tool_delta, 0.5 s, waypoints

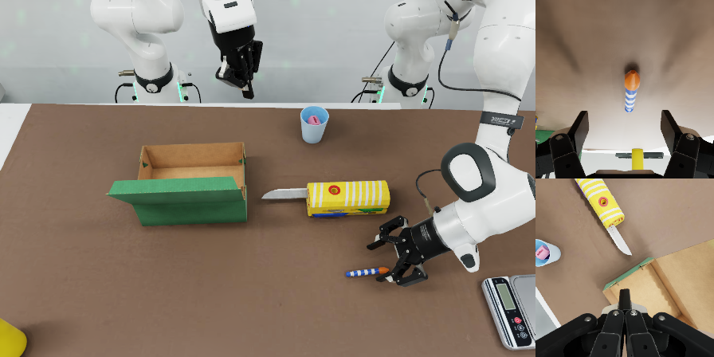R -38 562 624, 17 98 -13, -50 -3 -87, 0. L 239 855 398, -69 72 -6, 12 3 -99, 73. Camera 896, 0 81 59, 100 0 0

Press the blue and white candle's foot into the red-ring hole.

R500500500500500500499 L501504499499497503501
